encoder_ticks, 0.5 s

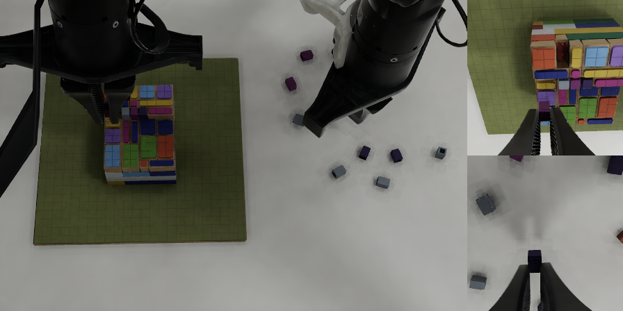R joints 27 113 -67 -2 48 -14, 313 -143 46, -1 1 -100, 68 -73 -1, 6. L joints -34 116 -84 -4 68 -32, 295 85 84, -16 0 -99, 0 -100 0, 6. Camera -22 14 680, 41 -6 -91, -4 -100 4
2355,3329,1281,2021,2592,1894,6,1661,3373,1094,2006,2824,1679,6

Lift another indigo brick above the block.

2355,3329,1281,2021,2592,1894,1,1660,3388,1088,2005,2815,1679,2
